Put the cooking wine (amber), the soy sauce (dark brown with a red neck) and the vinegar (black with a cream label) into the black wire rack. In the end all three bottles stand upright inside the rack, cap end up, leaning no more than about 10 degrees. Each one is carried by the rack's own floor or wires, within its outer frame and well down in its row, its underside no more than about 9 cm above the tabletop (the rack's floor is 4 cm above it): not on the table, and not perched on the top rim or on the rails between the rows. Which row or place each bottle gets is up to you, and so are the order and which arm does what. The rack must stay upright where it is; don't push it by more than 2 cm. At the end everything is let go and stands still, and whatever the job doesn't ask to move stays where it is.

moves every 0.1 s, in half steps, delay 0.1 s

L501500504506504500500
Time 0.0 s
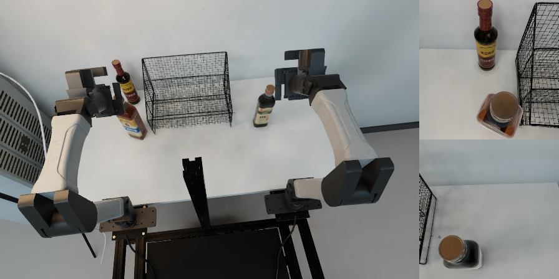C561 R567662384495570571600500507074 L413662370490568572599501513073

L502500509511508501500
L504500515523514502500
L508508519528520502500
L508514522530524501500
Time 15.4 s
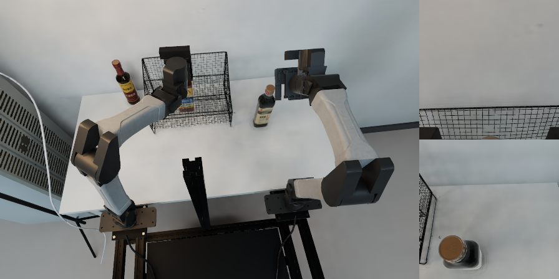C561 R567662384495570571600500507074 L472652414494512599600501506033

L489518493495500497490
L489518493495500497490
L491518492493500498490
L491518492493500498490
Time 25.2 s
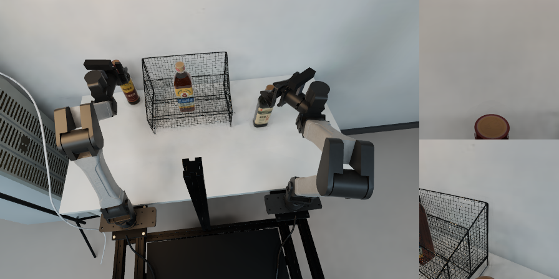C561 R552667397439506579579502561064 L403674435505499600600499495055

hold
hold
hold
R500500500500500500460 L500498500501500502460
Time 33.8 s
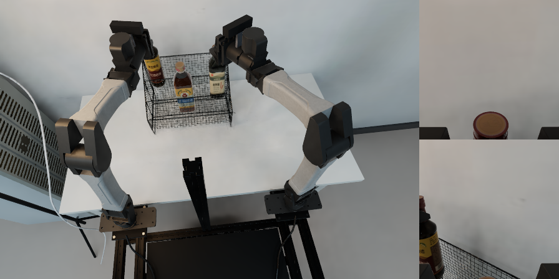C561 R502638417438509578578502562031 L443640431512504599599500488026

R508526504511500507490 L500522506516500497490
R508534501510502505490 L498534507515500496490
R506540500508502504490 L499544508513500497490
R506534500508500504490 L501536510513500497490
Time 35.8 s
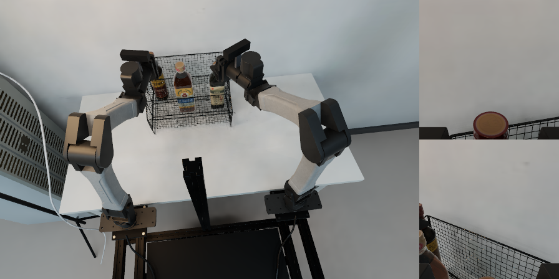C561 R502655416438507578578501562031 L442661429512500599599500488026

R507528502 L500544513
R507526502 L500544513
R508526504 L500544513
R507524502 L500540513
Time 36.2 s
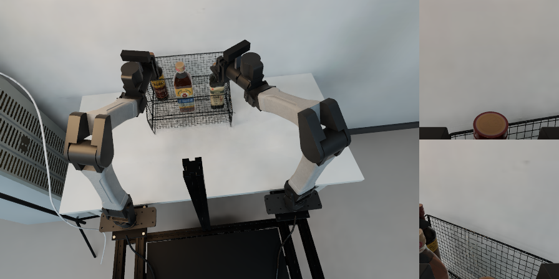C561 R503656416438507578578501562031 L442662430512501599599500488026

R504516502 L499528508
R504518502 L500518503
R503516500 L498518501
R503516500496500495490 L498518501
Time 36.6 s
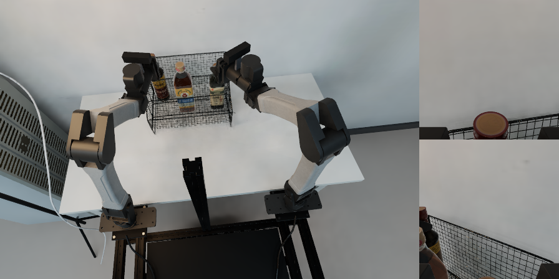C561 R502657416438505578578501562031 L443664431512500599599499488026

R503516500495500497490 L500518500
R503516500495500497490 L499518498
R503516500495500497490 L499518498
R503516500495500497490 L499518498
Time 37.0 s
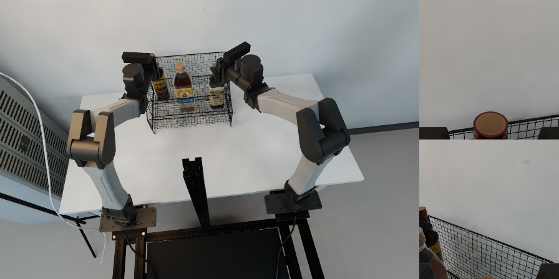C561 R503657416438505578578501563031 L442664431511499599599499489026

R503516500495500497490 L499518498
R503516500495500497490 L502518499
R503514500495500497490 L502516499
R503514500495500497490 L502516499
R503514500495500497490 L502516499
R502514499 L500516497
R502514499 L502516499
R502514499 L502516499
R502512499 L500516497
R502512499 L500514497
R502512499 L499514498
R502512499497500497521 L500514497496500501523
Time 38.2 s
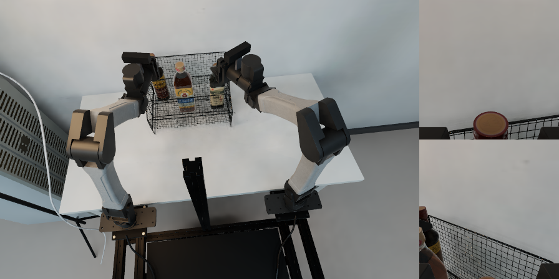C561 R503657416437505578578501563031 L442664431511499599599499489026

R502512499497500497521 L500514497496500501523
R502512499497500497521 L499514498496500501522
R499508498 L499520498494500502500
R496502498 L500528497490500503500
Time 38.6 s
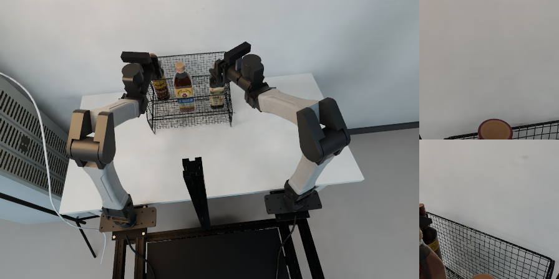C561 R503658416438508578578501562053 L442662431512496599599498488049

R496500498 L499530496490500503500
R496498498 L500528497490500503500
R507496484501500502511 L498526479490500503515
R520494468501500502511 L495524460490500503515
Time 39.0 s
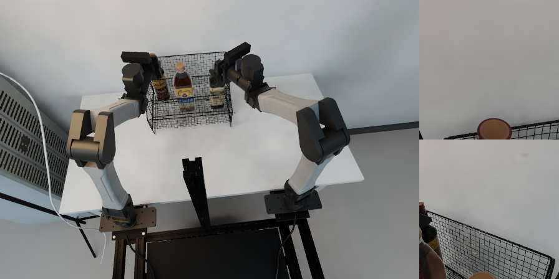C561 R503659416438508578578501562057 L442663431512497599599498488055

R537490445500500500506 L493512433491500502508
R551472430 L490478417497500503500
R554454433507500502500 L490448420
R555450432507500502500 L490436420504500502500
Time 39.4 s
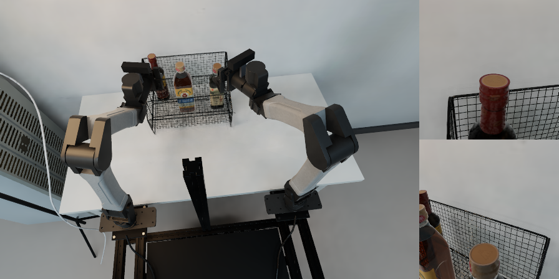C561 R509661409439511578579501562063 L441670421512506599599498488064

R548464433502498499500 L491448424498500504500
R544480434496496495500 L492468428493500504500
R531492450495496497500 L494484447491500505500
R526498457495496497500 L497496456490500503500
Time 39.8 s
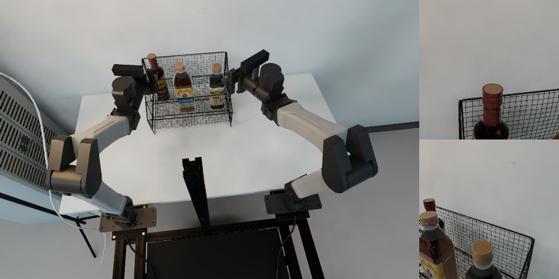C561 R516653401439508579579500561063 L440661410512504599599498488064

R522506461493496495500 L496502461488500505500
R522506461493498495500 L495500460488500505500
R521498463 L496492464493500504500
R520496468 L497488469
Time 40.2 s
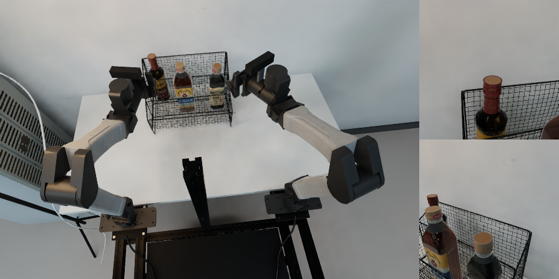C561 R519653396439511578579500562063 L439661405512509599599499488064

R515498474 L498492476
R512500477 L498496476495500504500
R511500475 L498494476
R515498474497498500500 L498490473497500503500
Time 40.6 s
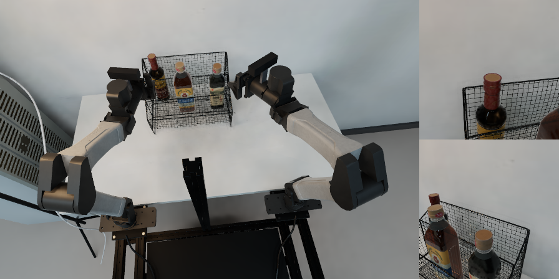C561 R521652394439512578579500561063 L438661402512511599599499488064

R515494474 L498488476
R512494480 L499490483
R506498482 L500492487
R504500486 L499494490
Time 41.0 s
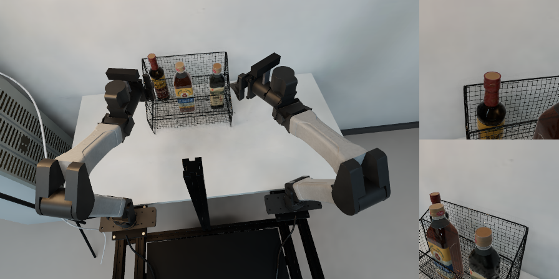C561 R523651392439513578579500561063 L438660400512512599599499488064

R502500487 L499494490
R502500487 L498492491
R504498489 L499490493
R502498490 L499492496
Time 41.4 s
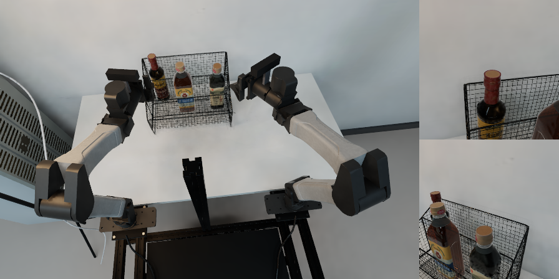C561 R523652392439513578579501562063 L438660399512513598599499488064

R502496493
hold
hold
hold
